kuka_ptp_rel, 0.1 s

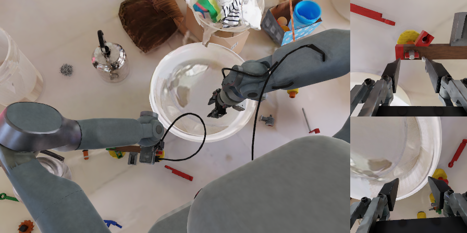R joints 54 35 -121 123 -95 33 -6, 342 -189 300, 16 23 -96, -86 52 -1, 49. L joints -27 -76 111 -100 36 -17 37, 325 62 161, 0 0 -100, 52 86 0, 40. Camera 110 68 1198, 28 -14 -95, -44 -90 0

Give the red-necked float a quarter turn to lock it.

R: GRIP(49.6)
L: PTP_REL {A1 0.43, A2 -0.01, A3 0.02, A4 0.55, A5 0.14, A6 -0.05, A7 -0.30}
L: GRIP(38.4)
